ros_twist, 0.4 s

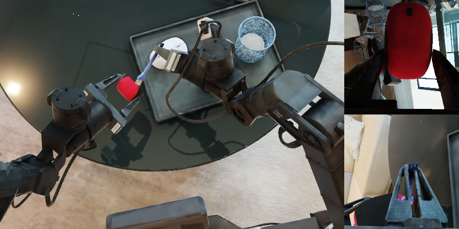R 447 -47 190, 70 60 -39, 5 -58 -81, 6. L 371 39 203, 55 -67 -50, 82 54 17, 55. Camera 100 -3 1081, 22 -4 -97, -20 -98 0

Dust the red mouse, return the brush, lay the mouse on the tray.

right_twist: {linear: {x: -0.010, y: 0.007, z: 0.007}, angular: {x: 0.00, y: -0.01, z: 0.00}}
right_gripper: {position: 0.000}
left_twist: {linear: {x: 0.000, y: 0.000, z: 0.002}, angular: {x: 0.00, y: 0.00, z: 0.00}}
left_gripper: {position: 0.014}
